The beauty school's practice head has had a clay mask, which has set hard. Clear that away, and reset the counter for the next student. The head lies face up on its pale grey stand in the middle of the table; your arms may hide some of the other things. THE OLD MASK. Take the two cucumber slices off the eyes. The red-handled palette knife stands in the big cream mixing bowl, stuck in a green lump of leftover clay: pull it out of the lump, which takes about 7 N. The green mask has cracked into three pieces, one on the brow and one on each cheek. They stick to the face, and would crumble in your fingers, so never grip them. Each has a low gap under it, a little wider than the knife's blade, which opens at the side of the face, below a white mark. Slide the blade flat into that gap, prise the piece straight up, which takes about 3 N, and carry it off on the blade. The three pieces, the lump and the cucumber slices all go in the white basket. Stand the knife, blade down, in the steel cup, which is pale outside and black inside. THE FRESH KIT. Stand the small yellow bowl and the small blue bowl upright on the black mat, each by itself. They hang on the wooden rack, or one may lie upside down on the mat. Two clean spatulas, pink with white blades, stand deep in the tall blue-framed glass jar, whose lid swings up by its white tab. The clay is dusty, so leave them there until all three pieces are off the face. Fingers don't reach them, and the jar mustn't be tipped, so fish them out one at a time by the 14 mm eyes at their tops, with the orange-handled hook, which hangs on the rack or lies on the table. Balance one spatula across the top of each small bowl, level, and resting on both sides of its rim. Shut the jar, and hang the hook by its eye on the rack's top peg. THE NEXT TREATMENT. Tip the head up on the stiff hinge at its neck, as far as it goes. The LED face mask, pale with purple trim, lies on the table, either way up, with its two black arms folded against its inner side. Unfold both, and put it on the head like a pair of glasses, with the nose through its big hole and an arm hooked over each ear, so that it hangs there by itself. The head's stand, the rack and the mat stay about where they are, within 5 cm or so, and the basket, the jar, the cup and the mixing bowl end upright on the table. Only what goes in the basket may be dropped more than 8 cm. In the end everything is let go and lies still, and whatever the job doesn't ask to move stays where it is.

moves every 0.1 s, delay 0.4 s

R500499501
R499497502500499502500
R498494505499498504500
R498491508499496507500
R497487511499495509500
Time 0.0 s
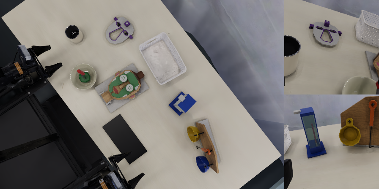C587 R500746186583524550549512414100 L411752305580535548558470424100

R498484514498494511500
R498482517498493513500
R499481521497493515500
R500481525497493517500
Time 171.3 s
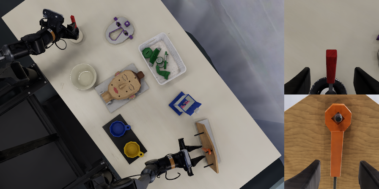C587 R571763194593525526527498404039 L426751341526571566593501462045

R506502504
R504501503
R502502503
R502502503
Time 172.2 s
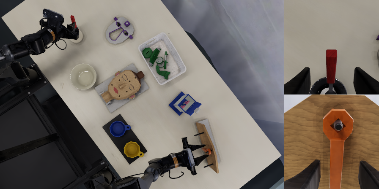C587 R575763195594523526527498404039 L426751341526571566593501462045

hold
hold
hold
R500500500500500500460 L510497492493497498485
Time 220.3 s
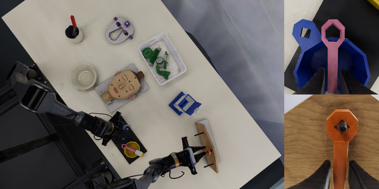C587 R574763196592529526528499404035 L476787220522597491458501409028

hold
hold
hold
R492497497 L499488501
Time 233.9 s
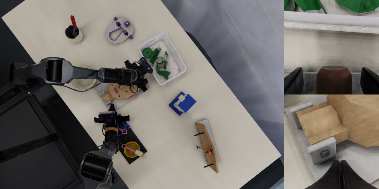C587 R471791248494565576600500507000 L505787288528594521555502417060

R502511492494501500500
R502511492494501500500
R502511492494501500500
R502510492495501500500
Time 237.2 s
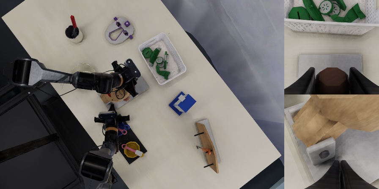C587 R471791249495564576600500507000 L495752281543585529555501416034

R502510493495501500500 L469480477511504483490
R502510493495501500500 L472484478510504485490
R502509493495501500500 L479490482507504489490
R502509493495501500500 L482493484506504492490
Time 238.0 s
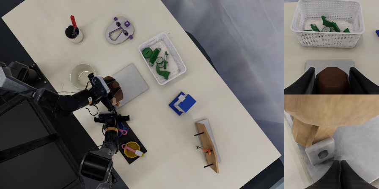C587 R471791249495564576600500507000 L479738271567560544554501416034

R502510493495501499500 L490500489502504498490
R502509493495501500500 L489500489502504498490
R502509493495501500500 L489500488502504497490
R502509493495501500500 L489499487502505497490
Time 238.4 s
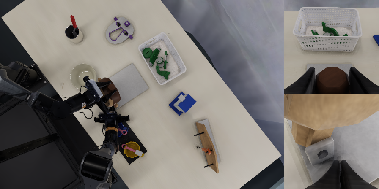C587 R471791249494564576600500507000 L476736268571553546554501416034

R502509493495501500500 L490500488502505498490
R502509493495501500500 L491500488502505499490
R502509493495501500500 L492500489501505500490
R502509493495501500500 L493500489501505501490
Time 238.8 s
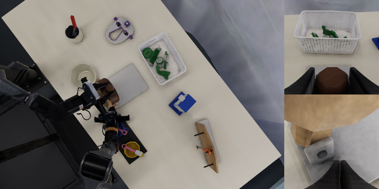C587 R471791249495564576600500507000 L474735268573550547554501416034

R502509493495501500500 L493500489501505501490
R502509493495501500500 L493500489501505501490
R502509493495501500500 L493500489501505501490
R502509493495501500500 L493500489501505501490
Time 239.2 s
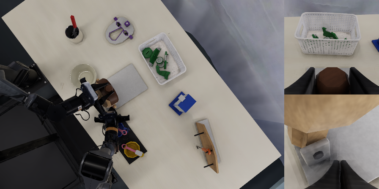C587 R471791249495564577600500507000 L473735267574548548554500416034

R502509493495501500500 L494500489501505501490
R502509493495501500500 L494500489501506501527
R502509493495501500500 L494500489501506501527
R502509493495501500500 L495500492501504501517
R502509493495501500500 L499498499
R502509493495501500500 L500498501
R502509493495501500500 L501498502
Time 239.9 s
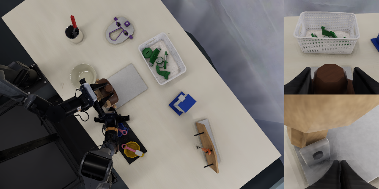C587 R471791249495564577600500507000 L472735266574548547552501415050

R502509493495501500500 L501499502
R502499492495501500500
R502489490495501500500
R502480489495501500500 L496486498
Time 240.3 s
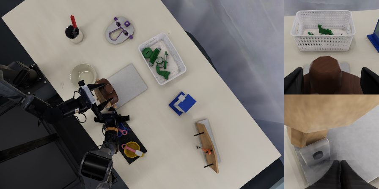C587 R471791249495564577600500507000 L471735264575548545550502414059

R500471491 L492473496
R498464496 L491466503498499501500
R498460501505498500500 L492466510497499502500
R498470503505498500500 L498481523496498505500
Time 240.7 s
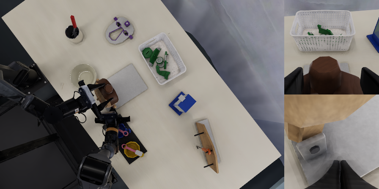C587 R472791246496569572600500505000 L471735264575548545550502413059

R498480505505498500500 L504496534496497507500
R498486507505499500500 L508505539495497508500
R499486508506499499500 L510508538494498508500
R499486509506499499500 L510508537493499507500
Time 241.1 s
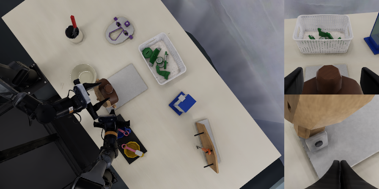C587 R473783242496572569600501505000 L469726265575551543549501413059

R498486509506499499500 L511507537493499507500
R498489508505499500500 L511507536493499506500
R498492507504499500500 L512507536493499506500
R499494506503499500500 L512512535494499507500
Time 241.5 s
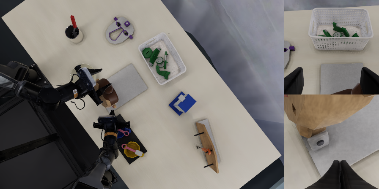C587 R473782241496572569600500505000 L471729281565561544554503416059

R499495504 L513515535494499507500
R500497503 L513517534494499507500
L513518534494499507500
L513519534494499506500
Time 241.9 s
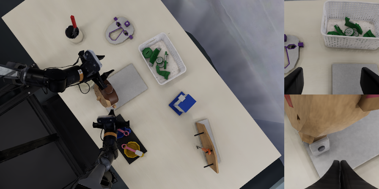C587 R472780242496570571600500506000 L472732293560569541556501417059

L513521534494499506500
L513523533494499505500
L512524532494499505500
L512525531495499505500
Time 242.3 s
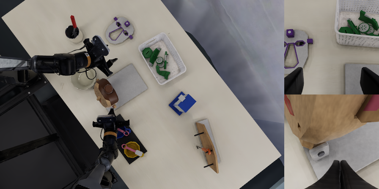C587 R472779243496569573600500506000 L475739306551578538558501419059

L512526530495499505500
L512526530495499504500
L512527530495499504500
L512527531496498504500
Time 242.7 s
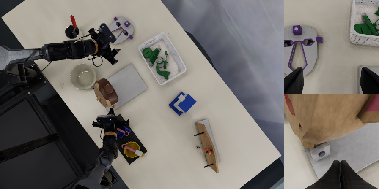C587 R472779243496569572600500506000 L477748317543584533560501420059

L512527531496498504500
L511528531496498505500
L509529531495498505500
L507527528495498505500
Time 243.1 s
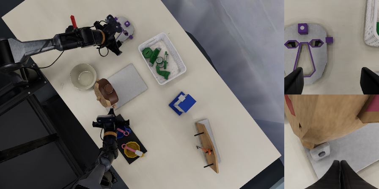C587 R472779243496569572600500506000 L480758327537588529561501421059

L506524525495499505500
L506519520496499504500
L505512512497499502500
L504509510498499502500
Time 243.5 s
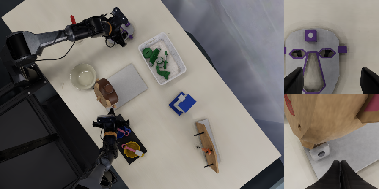C587 R472779243496569572600500506000 L482768337531592526562501422059

L503509510
L503509510498499502500
L503508510
L503507508
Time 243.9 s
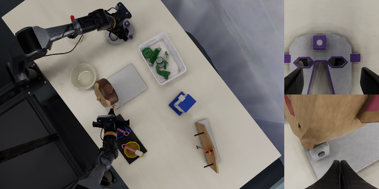C587 R472779243496569572600500506000 L483773342527593524563502422059

L503507508498499501500
L503507507
L503507507
L502504505
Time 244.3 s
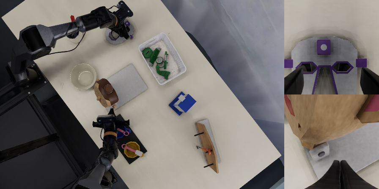C587 R472779243496569572600500506000 L484776345525594523563502422059

L502502503
L502501502
L502500502
L501501502
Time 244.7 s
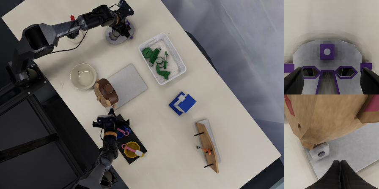C587 R472779243496569572600500506000 L484778347524595522563502422059

hold
hold
hold
hold
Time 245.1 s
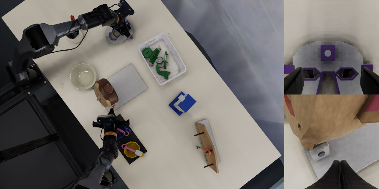C587 R472779243496569572600500506000 L484778347524595522563502423059

hold
L503508504500500501490
L506515508500500501490
L506518509500499501495
L505518507
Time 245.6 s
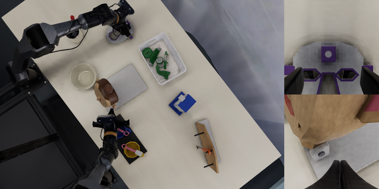C587 R472779243496569572600500506000 L485778347524595521564501423059

L505514506
L505510505
L505507505
L505506505
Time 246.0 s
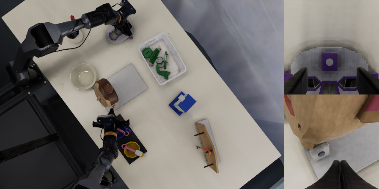C587 R472779243496569572600500506000 L486784349522595520564502423050

L505506505
L505506505
L505506505
L504504504
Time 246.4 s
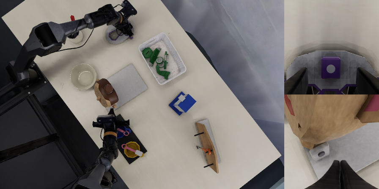C587 R472779243496569572600500506000 L487787350521596520564502423050

L504501503
L503499503
L503499503
L502499502
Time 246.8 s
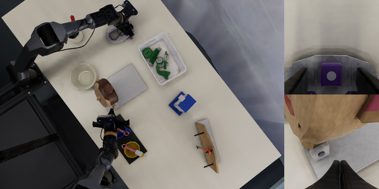C587 R472779243496569572600500506000 L487790351521596520564502423050

L502499502
L501500502
hold
hold
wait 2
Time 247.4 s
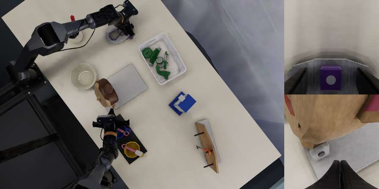C587 R472779243496569572600500506000 L488790351523595521564502423050

hold
L499500500499500500460
L499500500499500500460
L499501499500500500465
L500501499500500500481
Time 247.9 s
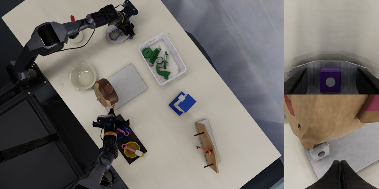C587 R472779243496569572600500506000 L488790351523595521564501423050

L500501499500500500481
L500501499500501500481
hold
hold
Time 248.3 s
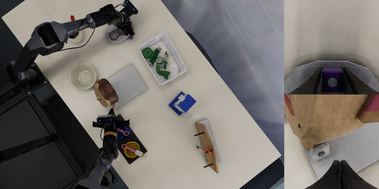C587 R472779243496569572600500506000 L488789352523595521564501423020

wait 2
L498496498499496500490
L497492497499493500490
L495493495500486501490
L493494494500480501490
L493494493500477501490
L493493493500476500490
L493494493501476500490
L493494494501476500490
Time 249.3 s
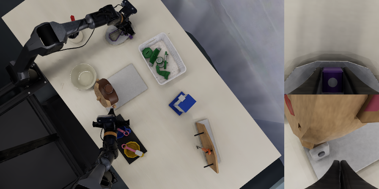C587 R472779243496569572600500506000 L486790351520595523573501432020

L495496495501482500490
L496500497501488500490
L497501498501493500490
L498500499501496500490
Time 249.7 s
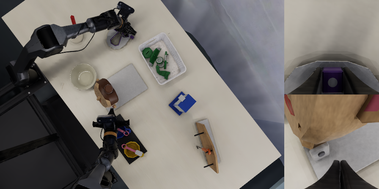C587 R472779243496569572600500506000 L484789349513595528588502453020

hold
hold
hold
L499500500501499501531
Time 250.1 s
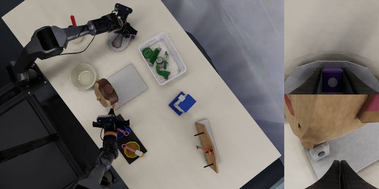C587 R472779243496569572600500506000 L483789349510595530592502462020

L499500500500499501531
L500500500500499501524
L500500500500500501505
hold
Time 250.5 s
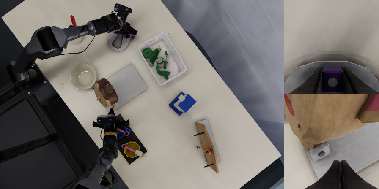C587 R472779243496569572600500506000 L482789349510595530593502463026

hold
L502499500
L502499500
hold
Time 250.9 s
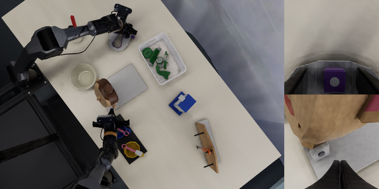C587 R472779243496569572600500506000 L482790349509595531593503463049

L499486496
L497472491500502499500
L496468492501510496500
L495470495502517494500
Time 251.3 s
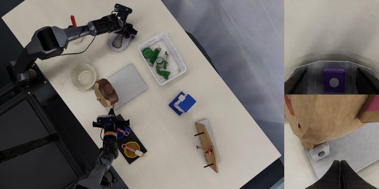C587 R472779243496569572600500506000 L482790349509595531593503463049

L496480499502522493500
L497487502502523492500
L497488505502524491500
L498488505503524490500
